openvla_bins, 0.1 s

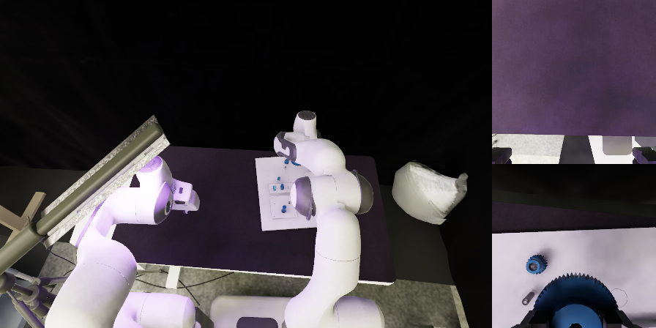R 246 -29 1382, 2 58 81, 100 -3 0, 33. L -253 157 1003, 1 56 83, 100 5 -5, 78. Camera 1215, -3 -56 -83

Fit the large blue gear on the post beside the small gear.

122 130 128 128 128 128 0 128 128 128 128 128 128 255
